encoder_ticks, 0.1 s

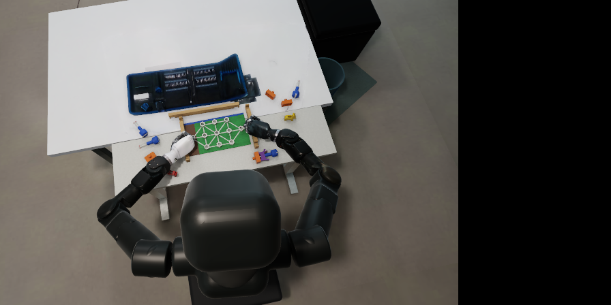R joints -40 -31 49 31 -113 -2 -34, 546 -132 23, 75 15 -64, -15 99 6, 15, tips -33 90 167, -36 131 177, -33 94 115, -52 95 113, -70 99 108. L joints -29 42 -50 3 119 -2 8, 493 171 27, 86 9 -49, 12 -99 2, 14, tips 4 93 163, 5 133 174, 14 99 112, 32 102 111, 50 107 111. Camera 25 -5 1151, 31 -2 -95, -8 -100 -1
1593,1690,2607,2404,758,2020,1661,15,-33,90,167,-36,131,177,-33,94,115,-52,95,113,-70,99,108,1718,2523,1480,2077,3402,2026,2144,14,4,93,163,5,133,174,14,99,112,32,102,111,50,107,111

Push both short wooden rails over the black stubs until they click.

1589,1698,2609,2399,755,2016,1671,0,-33,90,167,-36,131,177,-33,94,115,-52,95,113,-70,99,108,1711,2509,1476,2076,3406,2018,2134,0,4,93,163,5,133,174,14,99,112,32,102,111,50,107,111
